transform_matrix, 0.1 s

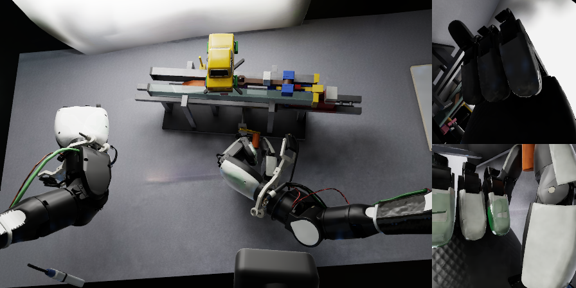R 385 37 45, 49 -9 -87, -13 -99 3, 15, tips 48 93 67, 50 53 72, 23 76 8, 36 74 -7, 49 74 -22. L 335 363 131, 16 -18 -97, 94 33 9, 37, tips 26 -110 65, 26 -47 68, 13 -81 2, 28 -79 -10, 44 -78 -23. Camera 142 22 852, 28 12 -95, 7 -99 -11
right matrix: 0.861 -0.129 0.491 0.385 -0.098 -0.991 -0.089 0.037 0.498 0.028 -0.866 0.045; gripper: 0.015; thumb: 0.048 0.093 0.067; index: 0.050 0.053 0.072; middle: 0.023 0.076 0.008; ring: 0.036 0.074 -0.007; little: 0.049 0.074 -0.022
left matrix: -0.301 0.940 0.160 0.335 0.928 0.327 -0.179 0.363 -0.221 0.095 -0.971 0.131; gripper: 0.037; thumb: 0.026 -0.110 0.065; index: 0.026 -0.047 0.068; middle: 0.013 -0.081 0.002; ring: 0.028 -0.079 -0.010; little: 0.044 -0.078 -0.023

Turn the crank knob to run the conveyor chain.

right matrix: 0.862 -0.130 0.490 0.384 -0.102 -0.991 -0.083 0.041 0.497 0.022 -0.868 0.039; gripper: 0.000
left gripper: 0.035
